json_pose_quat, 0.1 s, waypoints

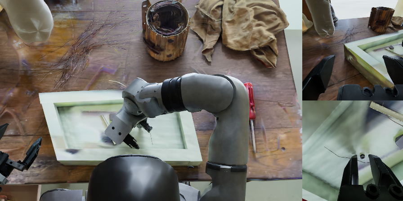R 220 17 63, -5 3 -100, 62 78 0, 19. L 166 272 136, 89 -37 -27, -38 -93 4, 81. Camera -3 -7 857, 33 -2 -94, 1 -100 2
{"right": {"position": [0.220, 0.017, 0.063], "rotation": [0.029, -0.328, -0.944, -0.008], "gripper": 0.019}, "left": {"position": [0.166, 0.272, 0.136], "rotation": [0.132, 0.784, -0.141, 0.590], "gripper": 0.081}}

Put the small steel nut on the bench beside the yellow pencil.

{"right": {"position": [0.221, 0.016, 0.056], "rotation": [0.026, -0.329, -0.944, -0.008], "gripper": 0.018}}
